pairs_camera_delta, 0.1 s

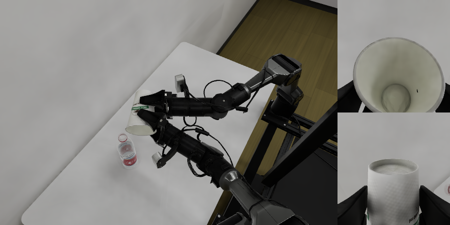R -68 -20 704, -100 -3 5, 4 43 90, 66. L -72 23 683, -84 -48 25, -2 -43 -90, 78. Camera 935, 1 -57 -82

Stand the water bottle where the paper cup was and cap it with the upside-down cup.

R: position x=-1 y=-3 z=+1 rotation rx=-0.4 ry=+0.1 rz=+0.5 grip=-3 | L: grip=+21
